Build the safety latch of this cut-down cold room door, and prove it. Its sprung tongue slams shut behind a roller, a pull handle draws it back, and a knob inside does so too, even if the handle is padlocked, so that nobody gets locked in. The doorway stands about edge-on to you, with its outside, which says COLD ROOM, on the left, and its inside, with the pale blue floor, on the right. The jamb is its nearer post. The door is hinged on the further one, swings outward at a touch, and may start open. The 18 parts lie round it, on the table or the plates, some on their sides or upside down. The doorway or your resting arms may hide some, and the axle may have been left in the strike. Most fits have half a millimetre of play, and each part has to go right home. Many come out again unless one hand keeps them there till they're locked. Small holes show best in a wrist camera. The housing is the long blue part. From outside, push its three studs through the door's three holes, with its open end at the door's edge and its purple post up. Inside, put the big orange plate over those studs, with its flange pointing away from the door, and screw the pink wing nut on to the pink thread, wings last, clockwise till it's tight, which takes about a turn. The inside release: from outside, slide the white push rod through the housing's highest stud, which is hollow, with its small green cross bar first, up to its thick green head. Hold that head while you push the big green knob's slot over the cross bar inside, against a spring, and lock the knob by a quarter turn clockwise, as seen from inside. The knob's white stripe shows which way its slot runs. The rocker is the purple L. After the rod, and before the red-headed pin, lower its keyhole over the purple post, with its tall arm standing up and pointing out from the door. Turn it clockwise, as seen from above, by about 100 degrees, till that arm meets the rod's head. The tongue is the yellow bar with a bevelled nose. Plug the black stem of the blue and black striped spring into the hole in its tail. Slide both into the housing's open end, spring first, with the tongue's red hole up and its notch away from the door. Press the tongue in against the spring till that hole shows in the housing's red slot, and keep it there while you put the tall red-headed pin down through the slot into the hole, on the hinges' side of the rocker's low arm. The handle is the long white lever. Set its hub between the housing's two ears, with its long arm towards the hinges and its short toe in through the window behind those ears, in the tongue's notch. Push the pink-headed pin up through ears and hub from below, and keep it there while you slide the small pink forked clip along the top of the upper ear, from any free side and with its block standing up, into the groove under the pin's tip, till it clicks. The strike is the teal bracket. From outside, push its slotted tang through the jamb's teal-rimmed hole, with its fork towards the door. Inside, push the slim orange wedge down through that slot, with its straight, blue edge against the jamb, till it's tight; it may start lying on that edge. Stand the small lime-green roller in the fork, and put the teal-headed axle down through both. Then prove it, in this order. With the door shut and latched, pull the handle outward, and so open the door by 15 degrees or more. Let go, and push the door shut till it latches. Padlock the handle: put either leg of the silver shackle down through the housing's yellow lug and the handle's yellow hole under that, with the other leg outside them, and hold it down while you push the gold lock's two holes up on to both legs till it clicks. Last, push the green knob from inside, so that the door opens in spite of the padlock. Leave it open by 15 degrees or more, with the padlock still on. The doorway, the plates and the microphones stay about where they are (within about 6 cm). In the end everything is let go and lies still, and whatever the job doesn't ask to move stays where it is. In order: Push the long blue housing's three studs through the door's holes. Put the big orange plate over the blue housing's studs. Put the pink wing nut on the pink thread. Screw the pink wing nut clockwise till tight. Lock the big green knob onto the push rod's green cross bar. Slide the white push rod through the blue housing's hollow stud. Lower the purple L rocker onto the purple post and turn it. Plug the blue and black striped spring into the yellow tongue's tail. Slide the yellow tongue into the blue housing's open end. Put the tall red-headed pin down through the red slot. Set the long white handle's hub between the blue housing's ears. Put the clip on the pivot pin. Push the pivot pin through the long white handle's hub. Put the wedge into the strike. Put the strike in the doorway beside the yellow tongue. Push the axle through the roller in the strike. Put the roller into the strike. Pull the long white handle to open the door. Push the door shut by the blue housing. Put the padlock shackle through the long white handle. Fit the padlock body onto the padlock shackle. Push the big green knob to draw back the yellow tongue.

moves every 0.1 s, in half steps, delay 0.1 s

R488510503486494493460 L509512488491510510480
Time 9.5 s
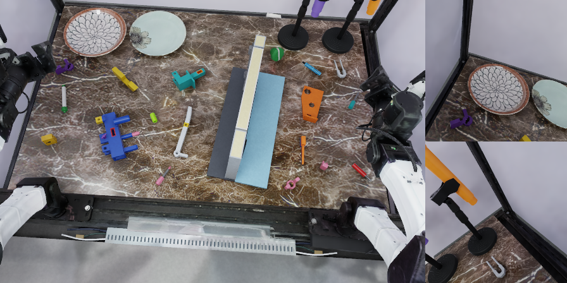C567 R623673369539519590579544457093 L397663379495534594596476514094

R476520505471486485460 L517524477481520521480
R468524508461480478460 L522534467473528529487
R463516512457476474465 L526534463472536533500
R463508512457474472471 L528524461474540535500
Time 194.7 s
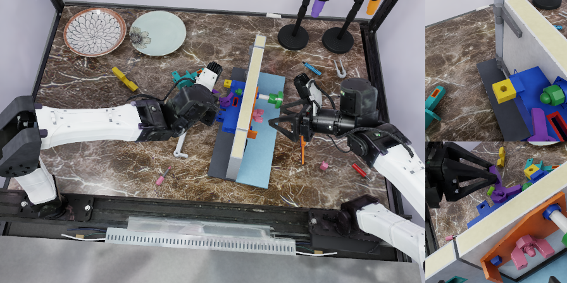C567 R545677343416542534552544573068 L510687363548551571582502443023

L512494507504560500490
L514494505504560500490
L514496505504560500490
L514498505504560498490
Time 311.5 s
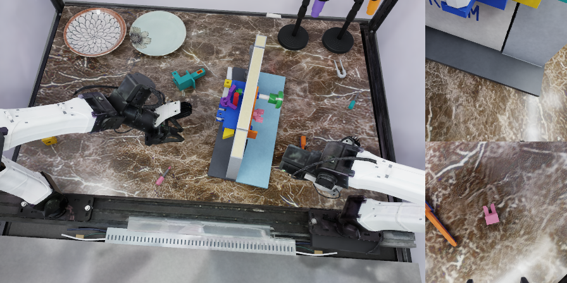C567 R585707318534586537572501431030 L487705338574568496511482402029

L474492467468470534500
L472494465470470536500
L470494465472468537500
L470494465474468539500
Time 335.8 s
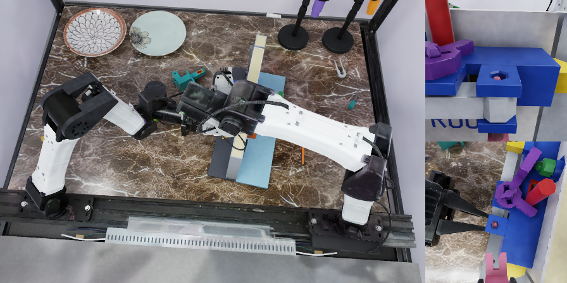C567 R513678342498587549600500504015 L513707350598503479479495402012

L500480500508502492490
L500480500508502492490
L500480500508500492490
L502480498510500492490
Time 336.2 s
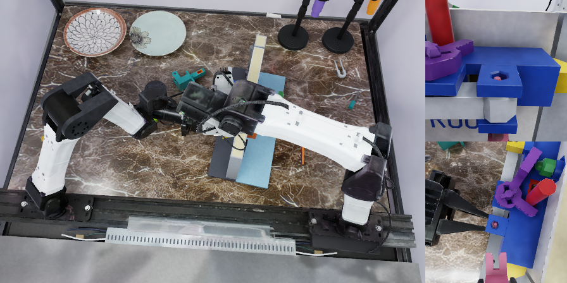C567 R513678342498587549600500504015 L513707350598503479479495402012

L502474500511500487490
L502468504515500483490
L502468504515500483490
L502468504515500485490
L502468502515500485490
L502468502515500485490
L502468502515500483490
L502468504515500483490
L502468504515498483490
L502468504515498483490
L502468504515498483490
L500468504515498483490
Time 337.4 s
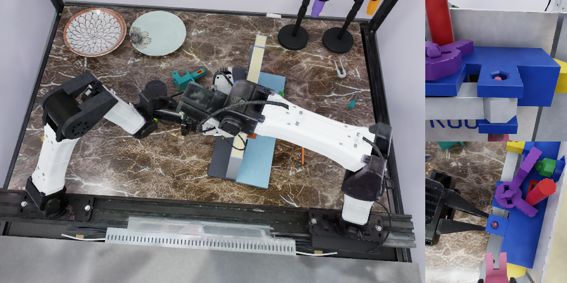C567 R513678342498587549600500504015 L513707350598503478478495403012

L500468504515498483490
L500468504515498483490
L500468504515496483490
L500468506521496483490
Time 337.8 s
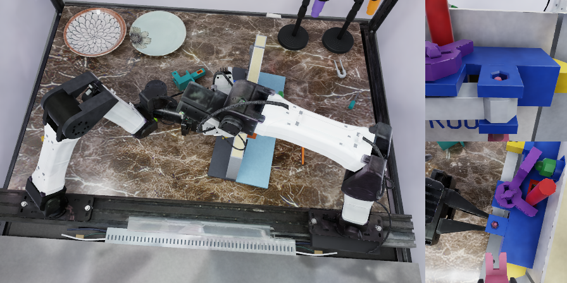C567 R513678342498587549600500504015 L514707350597503477477495403012

L500468510525496483490
L500468510525496483490
L500468508525496483490
L500468506523496483490
L500470506523496483490
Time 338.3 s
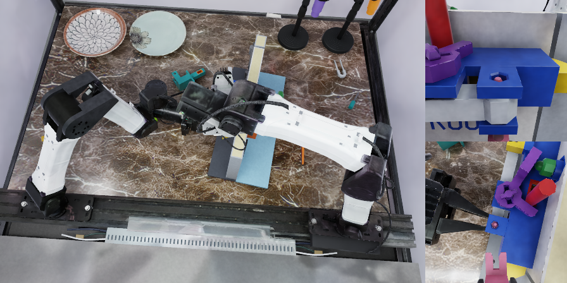C567 R513678342498587549600500504015 L514706350597502477477497403012

L500470506521496483490
L496494504512494493490
L496492504512494491490
L496492504512494491490
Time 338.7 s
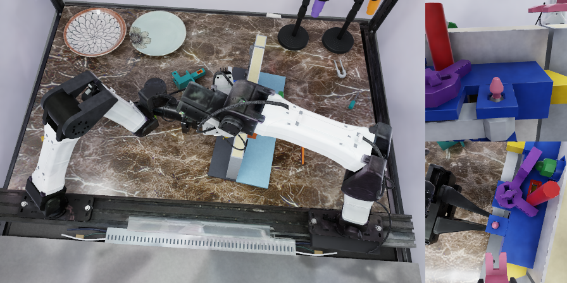C567 R513678342498587549600500504015 L514704350597499476476502403012

L496492504510494494490
L496492502510494494490
L496492502510494494490
L496492502510494494490
L496492504510494494490
L496492502510496494490
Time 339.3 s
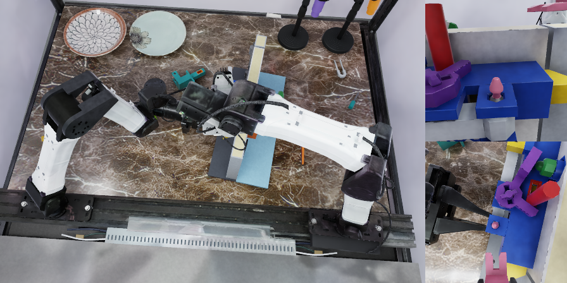C567 R513678342498587549600500504015 L514704350597499476476503403012

L498492500510498494490
L498492500508498494490
L498492500508500494490
L498492500508500494490
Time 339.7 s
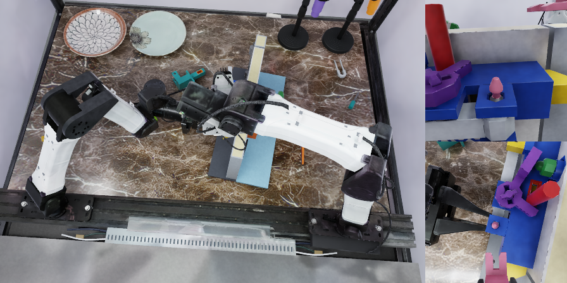C567 R513678342498587549600500504015 L514704350597499478478503403012

L498494498502500498490
L498498496498500500490
L498500494494500502490
L498502492490502504490
L498502492490502504490
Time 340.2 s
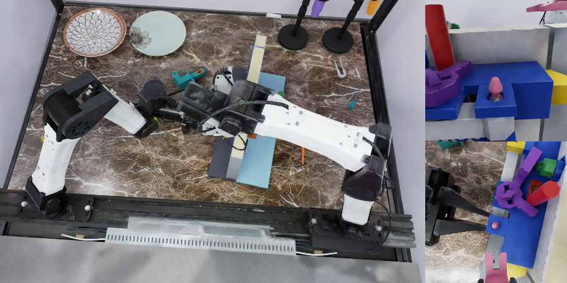C567 R513678342498587549600500504015 L514704350598499479479503402012

L498504492492504504490
L498504492492504504490
L498502492492504504490
L498502492492504504490
L498502492492504504490
L498502492492504504490
L498502492492504502490
L498504494492504502490
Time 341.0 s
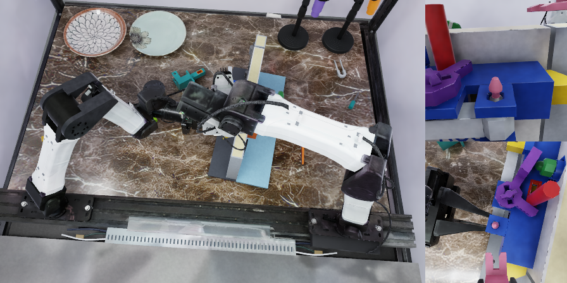C567 R513678342498587549600500504015 L514704350598499479479503402012

L498502494492504502490
L498502494492504502490
L498504494492504502490
L498502494492504502490
R496510510500500502490 L498502494494504502490
R495518518502502504490 L498502496496504502490
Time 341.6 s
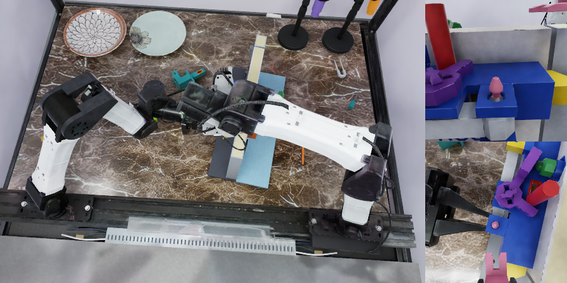C567 R513678342498587549600500504015 L514704350598499479480502402012

R495520520 L498504496
R493520518 L500502496
R493516518502500506490 L500502496
R495518518 L500502496
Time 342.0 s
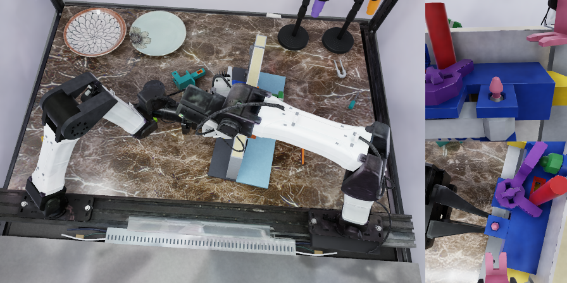C567 R513682342499587549600499504015 L514704350598499479479501402012

R495508514 L500502496
R495504514502500506490 L500502496
R495504514502500506490 L500502496
R499508514 L500502496
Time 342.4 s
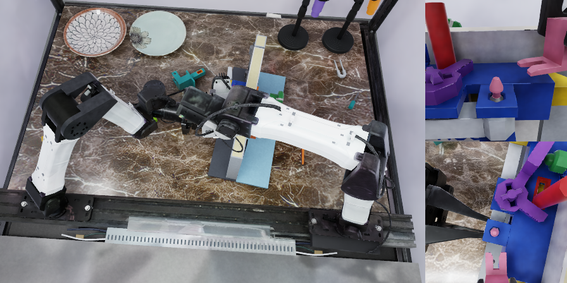C567 R513685343499587549600499504015 L514704350598499479479500402012

R501512514 L500502496
R499506514
R497496512502500506490
R494490510502500508490
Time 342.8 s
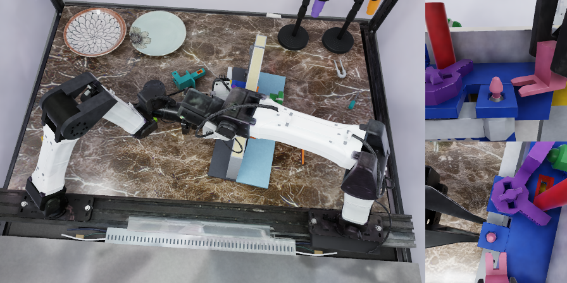C567 R514688344500587549600497504015 L514704350598500479479500402012

R496490510500500506490
R496490510500500506490
R496490508500500506490
R496490506500500506490
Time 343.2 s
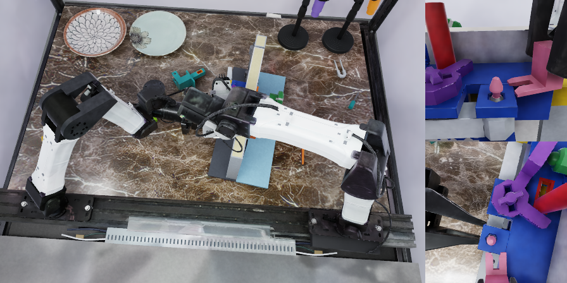C567 R514688345500587549600498504015 L514704350598500479479500402012

R494490502500500506490
R496490500
R496492500
R498492500
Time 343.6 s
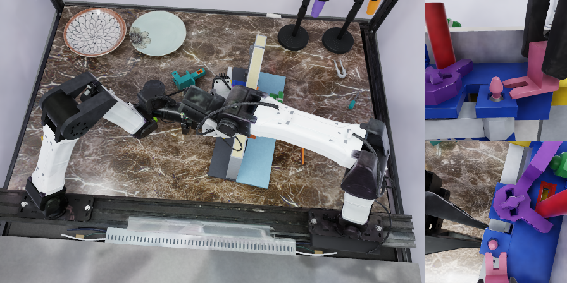C567 R513688345499587549600499504015 L514704350598500479479500402012

R500492500
R500492500
R500492500
R500492500
R500494500
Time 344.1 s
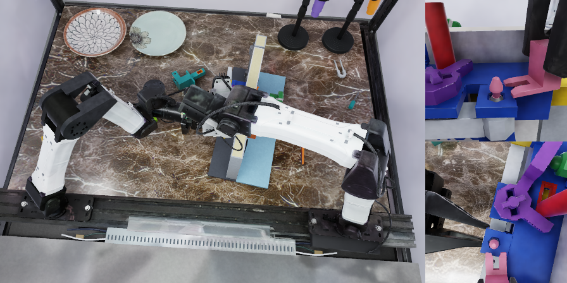C567 R513688345498587549600500504015 L514704350598500479479500402012

R500496500
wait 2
R498502502
R498504502498502500490
R498506504
R498508504
R498508504
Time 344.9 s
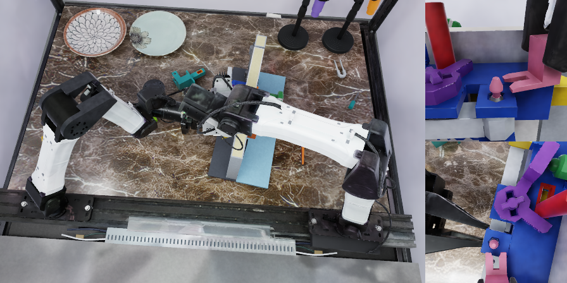C567 R513687345498587549600500504015 L514704350598500478478500402012

R498508504
R498508502
R498508502
R498508502
R496508500
R498508500
R498508500
R498510500
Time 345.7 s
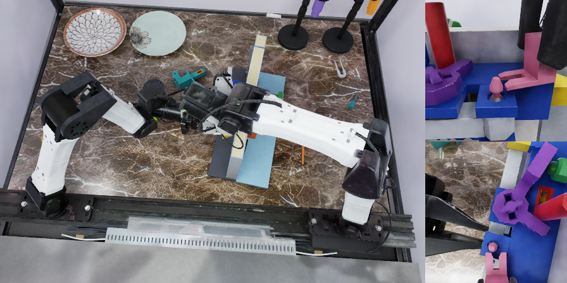C567 R513687346497587549600501503015 L514704350598500478478500402012

R498510500
R498508500
R498508500
R498508500
R500506500
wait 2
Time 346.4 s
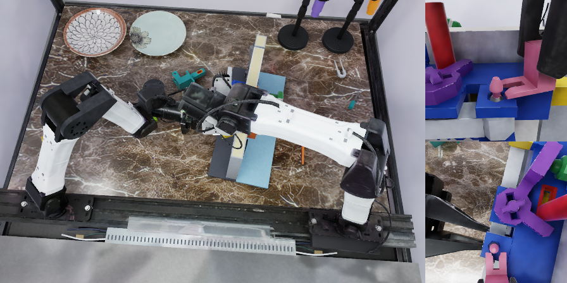C567 R513688346498587548600500503015 L514704350598500478478500402012

hold
R498502504
R494502506
R496504506
R500502506
R504502504
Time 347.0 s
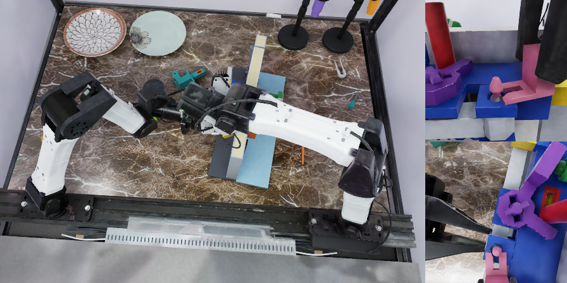C567 R512688346498587548600500503015 L514704350598500478478500402012

R504502502
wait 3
R502502504
R502502506
R502500510
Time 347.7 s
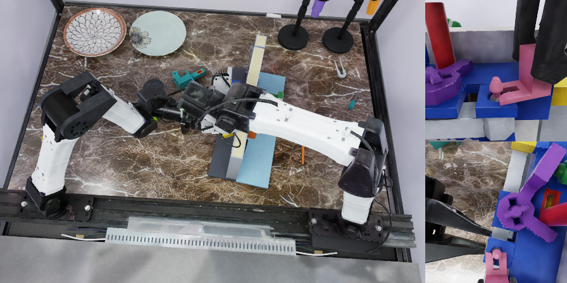C567 R512688347498587548600501503015 L514704350598500478478500402012

R502500510
R500500508
R502500506
R502500506
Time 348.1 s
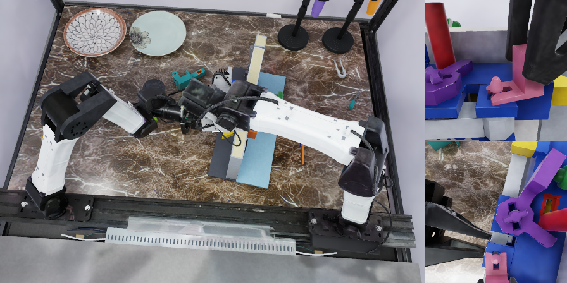C567 R513688348498588548600501503015 L514704350598500478478500402012

R502500506
R502500506
R500500506
R502500504
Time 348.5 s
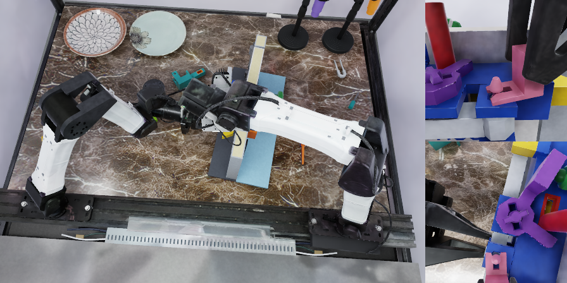C567 R513688348497588548600501504015 L514704350598500478478500402012

R502500504
R502500504
R502500504
R502500504
R502500504
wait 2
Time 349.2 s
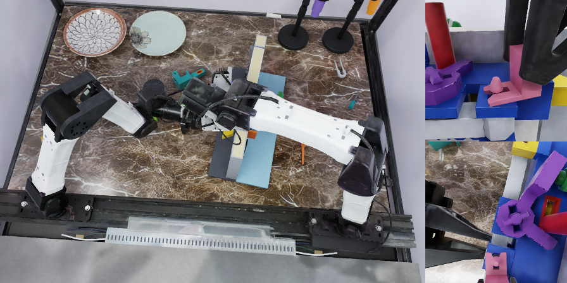C567 R513688348497588548600501504015 L514704350598500478478500402012

R502500504
R500500508504502500490
R500498510
R503498512
R500498506
R500498506
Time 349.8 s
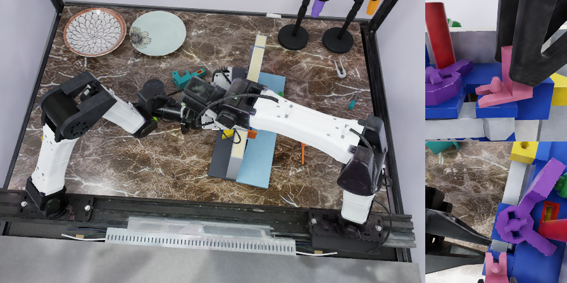C567 R513688349498587548600501503015 L514704350598500478478500402012

R500498506
R500498506
R500498506
R500498506
R500498506
R500498506
R500498506
R500498506
R500498506
R500498506
R500498506
R500500500
R500500496500498500490
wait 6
R500500498500500500521 L500502500500498500523
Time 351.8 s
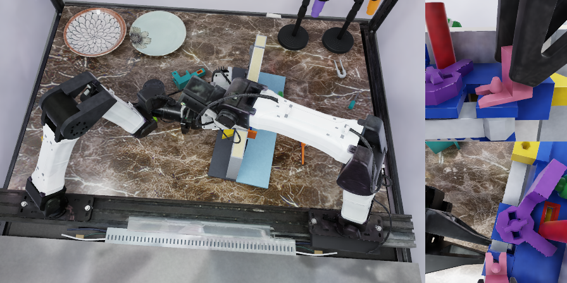C567 R513688349498587548600500504015 L514704350598500478478500402012

R500500498500500500521 L500502502500498500523
R500502496500500500518 L500502500498498500520
R497506484 L500522500490500508500
R497508480492496498500 L500526500490500508500
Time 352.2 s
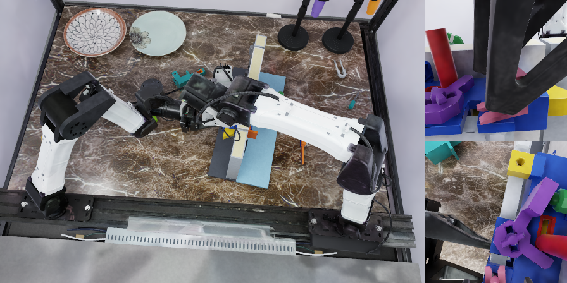C567 R513687352498586551600501502035 L514700350598496479479505402034

R499508482492498498500 L500526500490500508500
R499508482492498498500 L500524500490500508500
R499508484492498498500 L500524500490500508500
R503492474492498498500 L480522503492500508500
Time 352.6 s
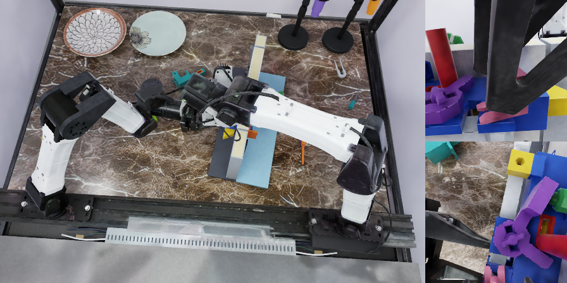C567 R513687352498586551600501502035 L514700350598496479479505402034

R504478468494498496500 L466520506492502506500
R504468466 L456518506494502506500
R501464476 L458516504494502506500
R499462484 L458510508
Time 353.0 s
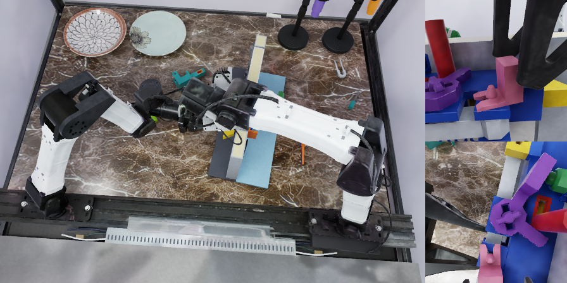C567 R514687347500588548600497504035 L512702350597497478478503403034

R498462490502504506500 L462506506
R496458492502504508500 L462510504
R494462492502502508500 L462514506
R496464492502502506500 L464514506
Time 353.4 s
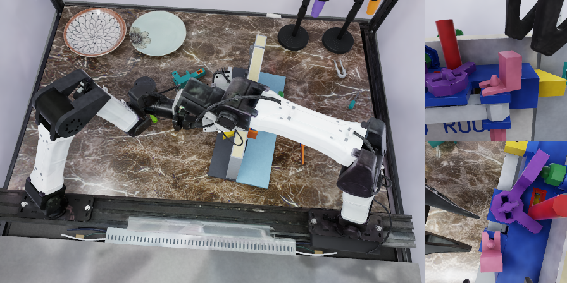C567 R514684345500588547600497504035 L508701351597498477477503403034

R494464492502502506500 L466512506496498504500
R494464492502502508500 L466510504
R494472494502502506500 L472510501
R496482498502504506500 L478510501
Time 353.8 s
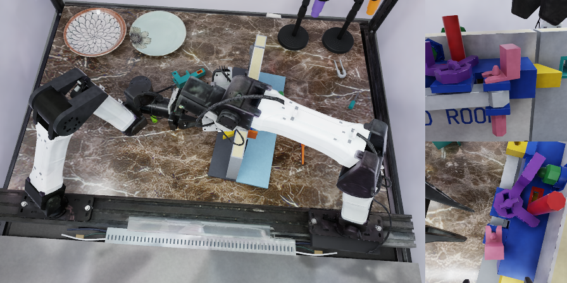C567 R513681344499588548600498505035 L505702352598498478478502402034

R496482500502504506500 L482512501
R496484500502504506500 L484512501
R496484500502502506500 L484512501
R494484502502502506500 L486510503
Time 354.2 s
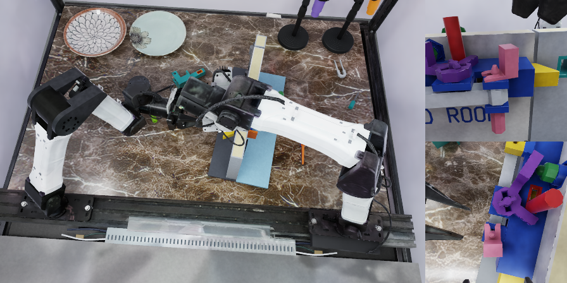C567 R514680344500588547600498504035 L504702352598498478478502402034

R494484502502502506500 L490506500
R496486500 L496504500
R500494500
hold
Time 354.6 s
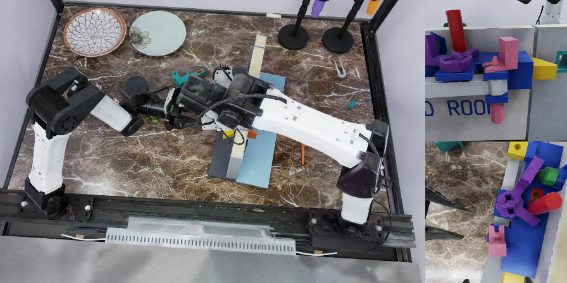C567 R513679344498588548600501503035 L503703352598499478478501402034

hold
hold
R530486501496496500491 L493506514496490506532
R556474499490492500491 L483512527494480510532
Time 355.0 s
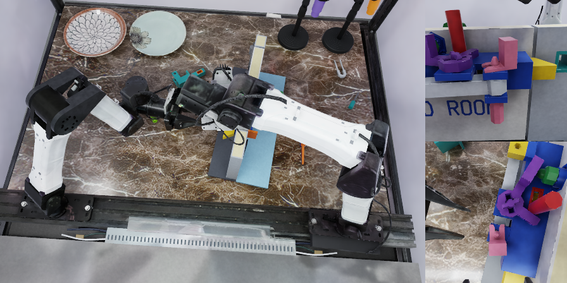C567 R513678344498588548600501503033 L503703352598499478478501402040

R580464498486488503494 L476516541495470516520
R594454499484486505500 L468516550495464518500
R596454497484484505500 L465518554495462522500
R584464494486484503500 L465520552493462522500
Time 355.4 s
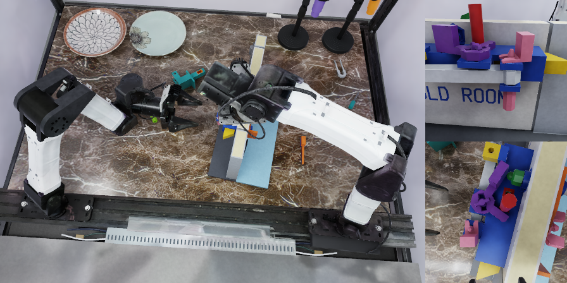C567 R523672344493589544600505505027 L498703356599504488488497401066

R584480488482482499500 L463522552493462524500
R585492486480482497500 L461526552491462528500
R571500486480482497500 L466528542493470524500
R575512484478484495500 L460524548493468528500
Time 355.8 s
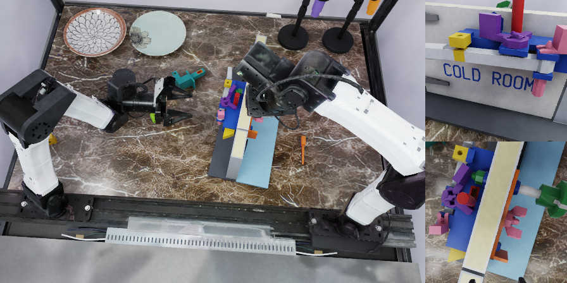C567 R536666344490592539599508508027 L493703363599513505506494400066

R577522484474484495500 L457526552493466530500
R559526485478486495500 L464526540493472526500
R560538491476490493500 L462524540493472528500
R554548491476490491500 L460526540491474530500
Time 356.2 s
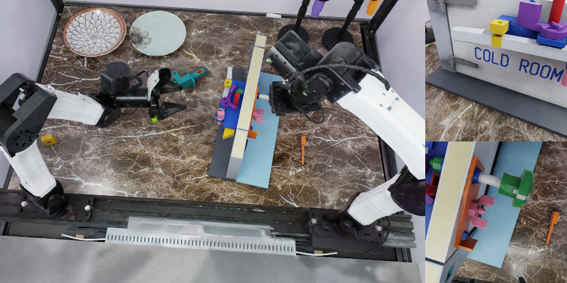C567 R548667344491595530599507509027 L487703368596524517520492402066

R548550492476492491500 L464524538493476528500
R552560497473496489500 L464514544495478526500
R548566496474498491500 L466510546497478528500
R546570496472500491500 L468510544497480526500
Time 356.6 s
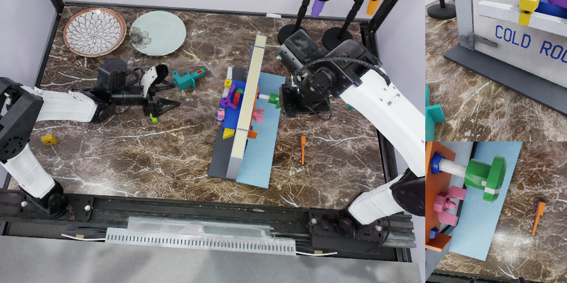C567 R555674344496598520600503508027 L482705372590536525531491405066

R550576496468502494500 L462508546495478530500
R548576498466502496500 L460508546496480532500
R544578496466502496500 L462506544495480530500
R542584494464504498500 L460506544496482532500
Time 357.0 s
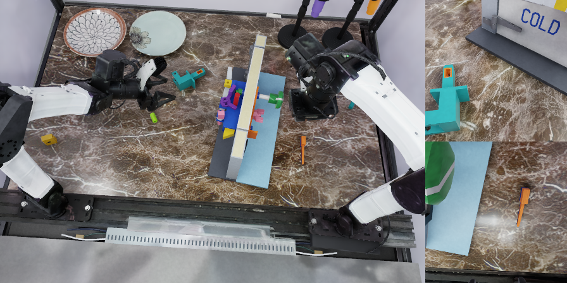C567 R564683343501600506600499503027 L477706378582548532540492409066

R538580492466504502500 L462508540496484532500
R538574494468504504500 L464506540495486530500
R524556497474502505500 L471506529497488524500
R518548497478500507500 L475510525497490522500
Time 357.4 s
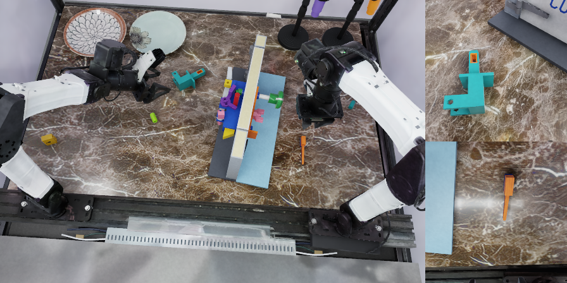C567 R572693342503600491600496498027 L472705383573558536548495412066

R514544495480500507500 L479512523497492520500
R516544491480502507500 L481504527499494518500
R516542493480504507500 L483502529501494516500
R512538491482502507500 L485508525501496514500
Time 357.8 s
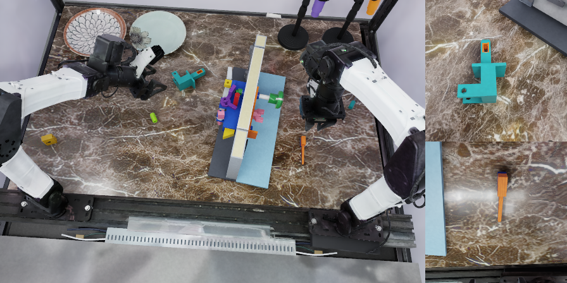C567 R575697343502599485600497495027 L469705385567564537551497414066

R510534492484502507500 L487514521499496514500
R510534492484500505500 L489514521499496514500
R510534492484500505500 L491512522499496514500
R510534492484502505500 L491514522499496512500
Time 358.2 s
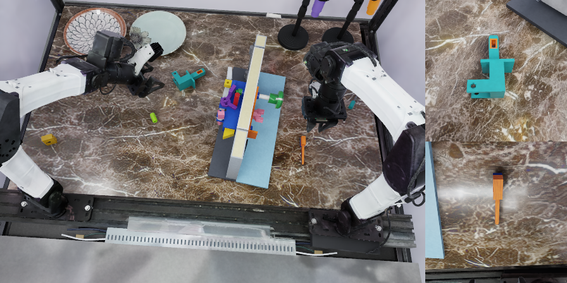C567 R576700343500598482600498493027 L467704386563567538553498415066

R507528490486500505500 L493516520498498510500
R504522490488500507500 L493518516498498508500
R502518490488498507500 L497516516500498508500
R500518490490498504500 L499512516502500506500
